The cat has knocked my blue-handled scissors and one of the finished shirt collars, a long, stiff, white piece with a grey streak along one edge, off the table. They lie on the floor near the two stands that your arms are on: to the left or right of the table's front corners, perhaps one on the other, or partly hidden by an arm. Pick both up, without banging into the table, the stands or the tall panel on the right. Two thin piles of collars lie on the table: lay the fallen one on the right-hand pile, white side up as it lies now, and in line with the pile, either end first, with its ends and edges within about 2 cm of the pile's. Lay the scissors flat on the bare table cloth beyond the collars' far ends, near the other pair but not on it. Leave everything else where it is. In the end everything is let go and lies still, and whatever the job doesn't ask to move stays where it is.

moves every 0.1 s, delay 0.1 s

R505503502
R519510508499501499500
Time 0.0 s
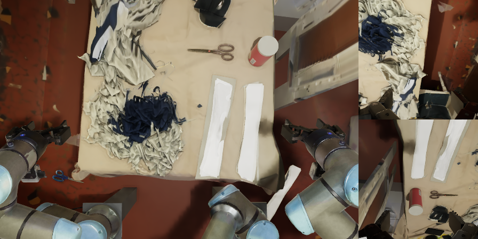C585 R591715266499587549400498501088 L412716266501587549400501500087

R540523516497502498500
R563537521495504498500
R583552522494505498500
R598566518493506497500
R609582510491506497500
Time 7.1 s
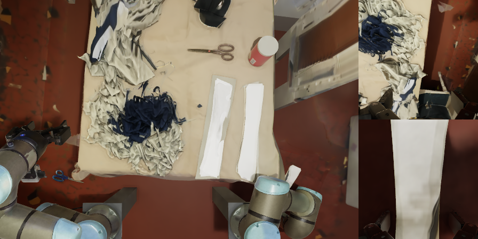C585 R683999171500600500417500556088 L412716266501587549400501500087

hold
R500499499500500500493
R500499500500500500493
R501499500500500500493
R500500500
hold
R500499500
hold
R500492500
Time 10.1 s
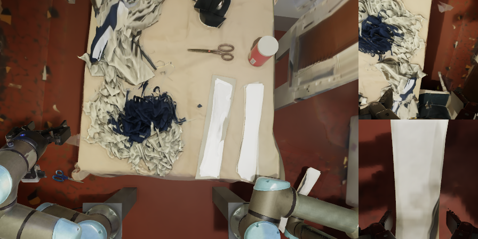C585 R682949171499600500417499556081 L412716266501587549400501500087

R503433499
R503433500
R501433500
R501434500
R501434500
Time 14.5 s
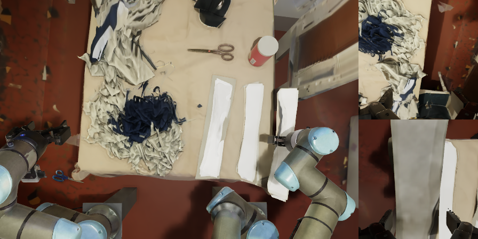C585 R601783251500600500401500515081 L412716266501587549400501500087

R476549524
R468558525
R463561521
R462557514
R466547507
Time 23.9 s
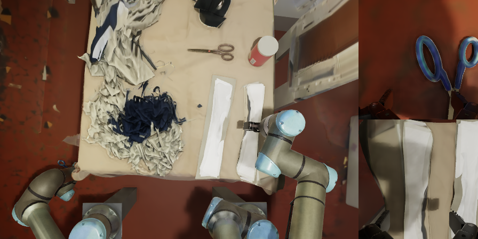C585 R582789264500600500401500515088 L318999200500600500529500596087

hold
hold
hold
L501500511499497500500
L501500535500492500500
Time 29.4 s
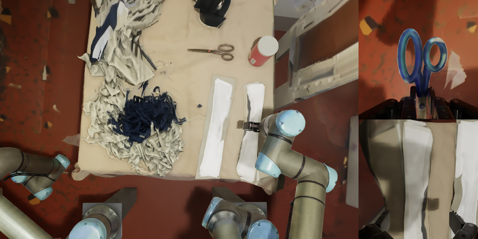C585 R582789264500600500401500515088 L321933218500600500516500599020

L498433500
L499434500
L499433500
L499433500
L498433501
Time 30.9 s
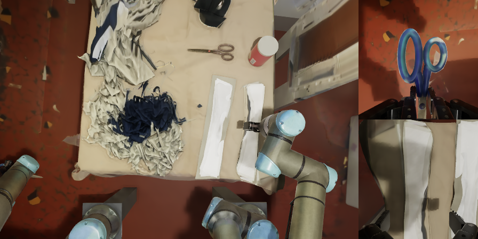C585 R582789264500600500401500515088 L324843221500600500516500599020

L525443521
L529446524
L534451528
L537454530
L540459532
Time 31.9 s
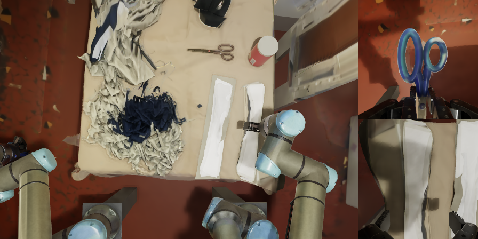C585 R582789264500600500401500515088 L357800245500600500516500599020

L546461527
L547461526
L548461524
L549461522
L551461520
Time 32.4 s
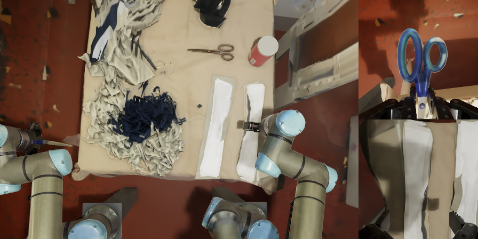C585 R582789264500600500401500515088 L379783255500600500516500599020

L551461519
L552461516
L552461515
L553461513
L552461512
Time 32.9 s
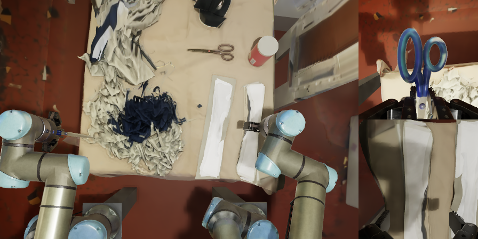C585 R582789264500600500401500515088 L402766262500600500516500599020

L553461509
L553461508
L554461507
L554461506
L554461505
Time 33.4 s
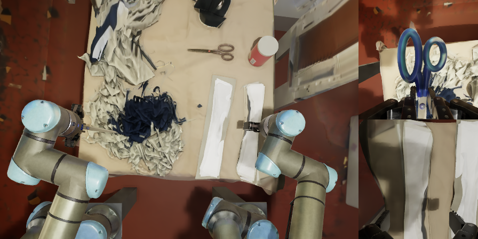C585 R582789264500600500401500515088 L427748265500600500516500599020

L554462504
L554462504
L554462503
L535475502
L515490501
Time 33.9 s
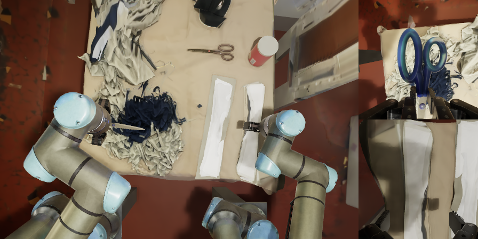C585 R582789264500600500401500515088 L451731266500600500516500599020

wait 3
L501500503
L507501512500499500490
L515502526500498500490
L524504541500496500490
L531508553500496500490
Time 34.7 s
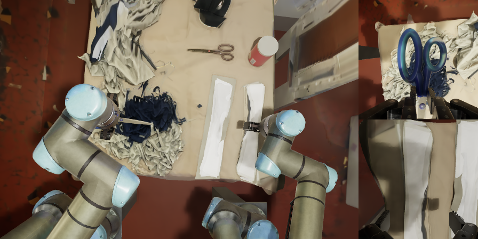C585 R582789264500600500401500515088 L456730271500600500514500599020

L538514564500495500490
L543522573500494500490
L546532581500493500490
L547542586500493500490
L547553588500493500490
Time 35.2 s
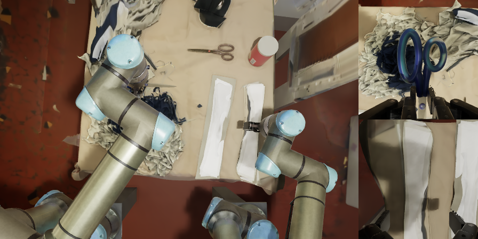C585 R582789264500600500401500515088 L476740302500600500505500600020

L547563587500493500490
L544573585500493500490
L541581580500493500490
L536587574500493500490
L531589565500493500490
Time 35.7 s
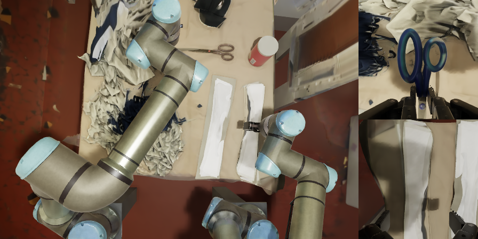C585 R582789264500600500401500515088 L498771339500600500494500600020

L525589556500494500490
L520584546500494500490
L515575537500495500490
L511563529500496500490
L507548520
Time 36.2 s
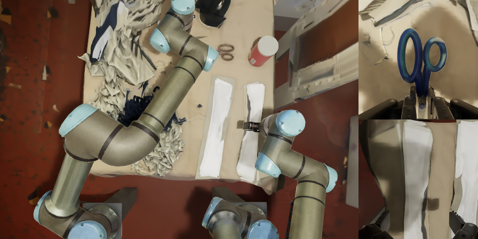C585 R582789264500600500401500515088 L509809361499600500485500599020

L504530512500498499490
L501513505
L500503502
hold
hold
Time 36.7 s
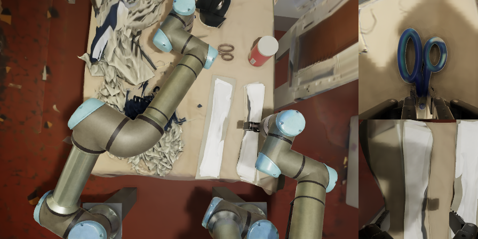C585 R582789264500600500401500515088 L510819366500600500483500599020

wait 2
L500500500500500500540
L500499500500500500540
L500495500500500500540
L500490500500500500540
L500477500500500500540
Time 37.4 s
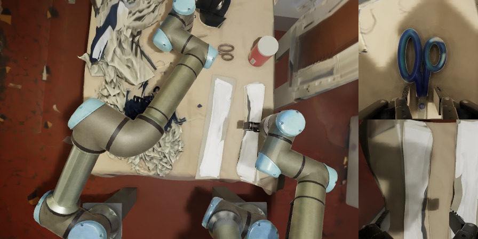C585 R582789264500600500401500515088 L510819366500600500483500599046

L501465500500500500536
L501450500501500500524
L501441500501500500512
L501433500
L501433500
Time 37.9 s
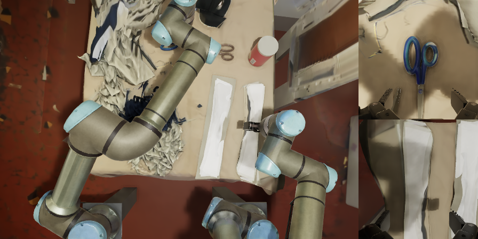C585 R582789264500600500401500515088 L510801366500600500483500599087

L501457500
L501480500
hold
hold
hold
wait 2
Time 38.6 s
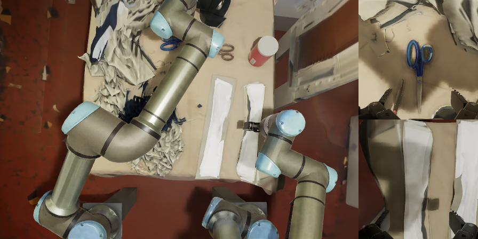C585 R582789264500600500401500515088 L510787366500600500483500599087

hold
hold
hold
hold
hold
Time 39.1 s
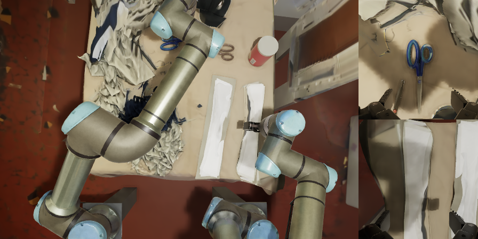C585 R582789264500600500401500515088 L510787366500600500483500599087

hold
hold
hold
hold
hold
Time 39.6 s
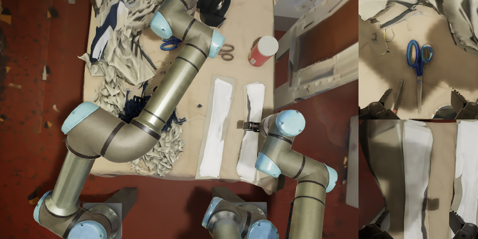C585 R582789264500600500401500515088 L510787366500600500483500599087

done
